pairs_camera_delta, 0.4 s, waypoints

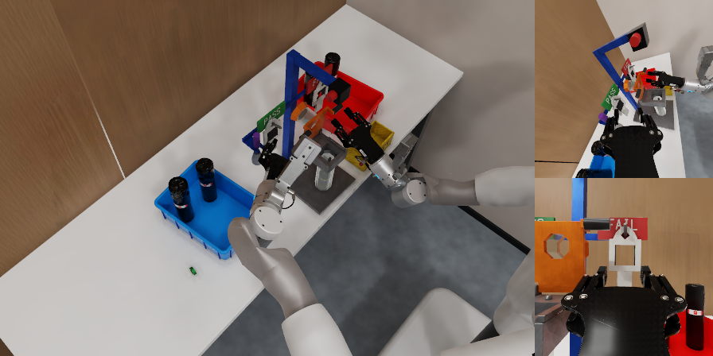R 190 -153 1288, -65 -76 -3, 69 -61 39, 43. L 36 -62 1117, 19 -61 77, 86 48 17, 45. Camera 1183, 0 -55 -84

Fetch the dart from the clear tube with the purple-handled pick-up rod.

R: position x=+39 y=+39 z=-50 rotation rx=-4.6 ry=-1.5 rz=-22.1 grip=+1 | L: position x=-44 y=+6 z=-3 rotation rx=+11.3 ry=+10.2 rz=-21.0 grip=+1
